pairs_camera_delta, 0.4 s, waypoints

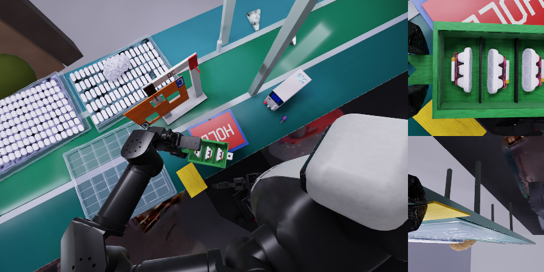R 52 271 876, -95 17 27, -29 -14 -95, 0. L -81 63 767, 28 26 93, -18 96 -21, 38. Camera 927, 0 -19 -98

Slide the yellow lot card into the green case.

R: position x=-1 y=+0 z=+0 | L: position x=+54 y=-48 z=+5 rotation rx=+3.2 ry=-0.9 rz=-15.9 grip=-38
